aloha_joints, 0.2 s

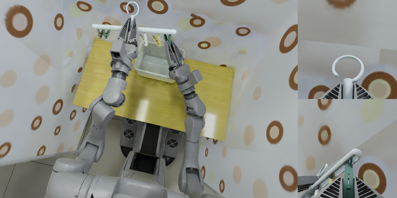R joints -91 1 -6 -108 30 -4 34, 598 8 418, 71 57 41, 70 -62 -34, 14. L joints 83 9 9 -147 -25 52 31, 635 180 467, 100 3 1, 3 -99 11, 14. Camera 177 7 1087, 22 5 -97, 21 -98 0
[1.453, 0.151, 0.155, -2.558, -0.434, 0.905, 0.539, 0.12, -1.581, 0.019, -0.106, -1.888, 0.521, -0.062, 0.593, 0.11]

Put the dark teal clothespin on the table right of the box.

[1.453, 0.151, 0.155, -2.558, -0.434, 0.905, 0.539, 0.00, -1.633, 0.003, -0.130, -2.008, 0.415, -0.095, 0.478, 0.08]
